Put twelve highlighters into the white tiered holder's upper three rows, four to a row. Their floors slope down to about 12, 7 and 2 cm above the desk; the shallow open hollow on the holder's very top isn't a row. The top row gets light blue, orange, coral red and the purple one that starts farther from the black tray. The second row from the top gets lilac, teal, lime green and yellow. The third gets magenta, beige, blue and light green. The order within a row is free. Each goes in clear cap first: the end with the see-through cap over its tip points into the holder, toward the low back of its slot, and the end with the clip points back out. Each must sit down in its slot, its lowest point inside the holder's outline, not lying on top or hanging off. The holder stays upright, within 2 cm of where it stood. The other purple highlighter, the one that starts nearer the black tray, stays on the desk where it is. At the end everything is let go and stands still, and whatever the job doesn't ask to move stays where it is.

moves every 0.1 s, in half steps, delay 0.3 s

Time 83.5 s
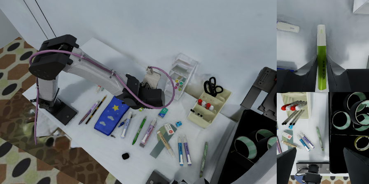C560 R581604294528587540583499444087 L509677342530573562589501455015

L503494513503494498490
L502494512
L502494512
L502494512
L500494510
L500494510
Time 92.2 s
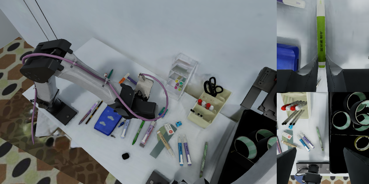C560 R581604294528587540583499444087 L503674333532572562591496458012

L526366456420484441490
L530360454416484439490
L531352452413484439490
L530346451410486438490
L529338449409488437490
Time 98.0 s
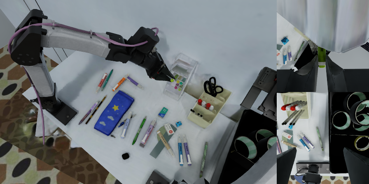C560 R581604294528587540583499444087 L534639344579561501558425531012

L497506500
L497506500
L497506500
L499506498
L499506498
L497506500
L497504500
L497504500
L497504500498500501514
L497504500498500501510
L499502498500500500508
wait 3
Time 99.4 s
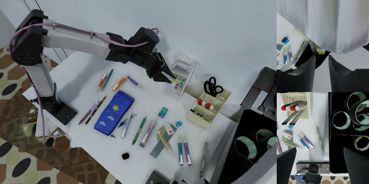C560 R581604294528587540583499444087 L534639344579561501558425531023

L490492485500502500500
L480484468
L474480454506510501500
L472464448514516499500
L483472452531534494508
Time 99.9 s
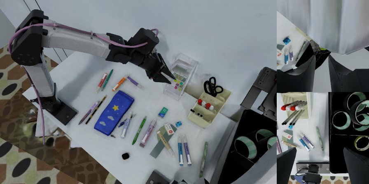C560 R581604294528587540583499444087 L533641343578562500559426531022

L491492453547552491508
L495502455558566490505
L498502453564576485500
L500504452566580481500
L501500453567584478500
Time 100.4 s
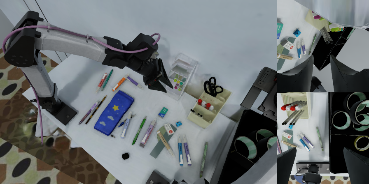C560 R581604294528587540583499444087 L529641334577564494564424509030

L502498455566584473500
L504498456565586469500
L504502456564586468500
L505502455562588466500
L507502454560588463500
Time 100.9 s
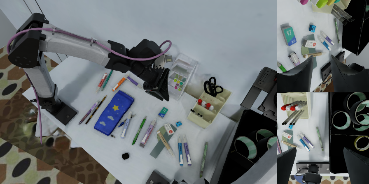C560 R581604294528587540583499444087 L527647325575563480549427452030

L508504453557588460500
L507508451556588458500
L509508450555590457500
L509508447550590453500
L508508445548590452500
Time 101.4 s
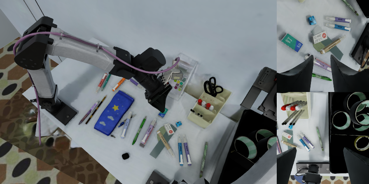C560 R581604294528587540583499444087 L525653317569562462501447415030

L504514441546592451500
L504514438543594448500
L506514439537586450500
L507514444531578452500
L509510457520558464500
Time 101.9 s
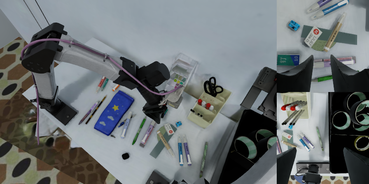C560 R581604294528587540583499444087 L523661307556562445445479419030

L511508469513544474500
L512496480506526482500
L513484484503516488500
L513478487500510490500
L513476487498508491500
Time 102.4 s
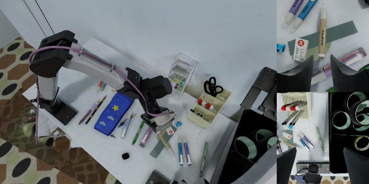C560 R581604294528587540583499444087 L522668299544562435416502446030

L513478487498506494500
L511478489498506494500
L510482490496504495500
L503492495
L502496496
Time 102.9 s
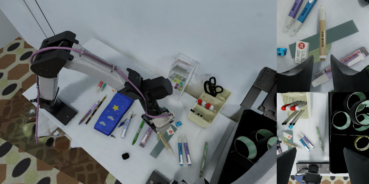C560 R581604294528587540583499444087 L523667298543562434414506450030

hold
hold
hold
hold
hold
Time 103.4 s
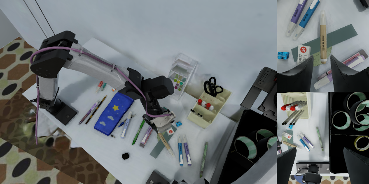C560 R581604294528587540583499444087 L523665297543560433413507451030

L503518500501500504500
L503530500501500507500
L500530500501500507500
L497530500501500507500
L498522501502500506500
L500522500
L498522501501498504500
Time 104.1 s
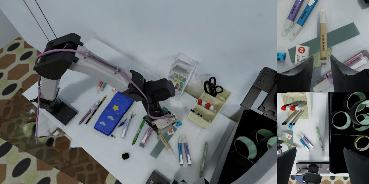C560 R581604294528587540583499444087 L524670297541562433413504451030

L498520501
L498520501501498504500
L497522502
L497520502502498506500
L498512504
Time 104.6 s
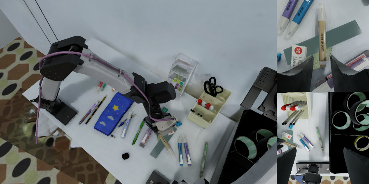C560 R581604294528587540583499444087 L524673297539563433413502451030

L500506503
L500502503
L500502503
L500504503
L500504503
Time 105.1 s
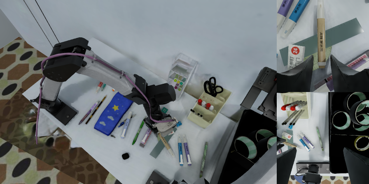C560 R581604294528587540583499444087 L524676297538564433413501451030

L498504504
L498504504
L500502503
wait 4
L500500500500500500470
L500500500500500500470
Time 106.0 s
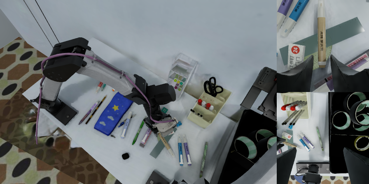C560 R581604294528587540583499444087 L524676297538564434413501451030

L500500500500502500488
L500500500500500500489
L500500500499500498489
hold
L496480501499500496490
